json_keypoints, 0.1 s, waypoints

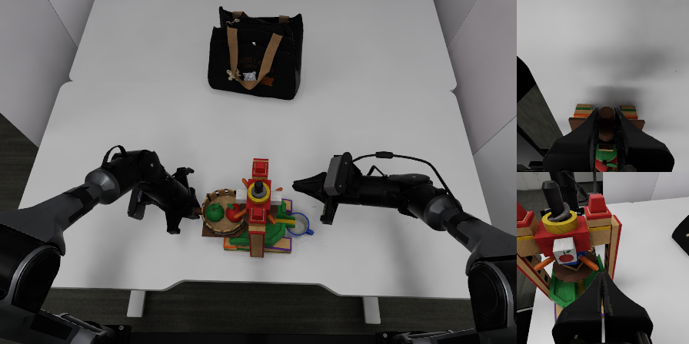R 300 -86 178, 23 88 -42, 97 -25 0, 0. L 270 145 87, -3 -32 -95, 100 -2 -2, 15. Camera -3 -9 848, 44 1 -90, 3 -100 0
{"right": {"points": [273.0, -191.9, 228.6, 290.3, -84.0, 178.2, 309.7, -88.9, 178.2]}, "left": {"points": [273.3, 183.2, 200.4, 287.9, 144.6, 86.3, 252.7, 145.3, 87.0]}}

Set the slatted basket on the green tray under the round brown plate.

{"right": {"points": [272.8, -191.8, 228.8, 289.8, -83.8, 178.3, 309.2, -88.7, 178.4]}, "left": {"points": [274.7, 168.7, 202.5, 280.4, 131.1, 88.2, 260.4, 132.0, 88.7]}}
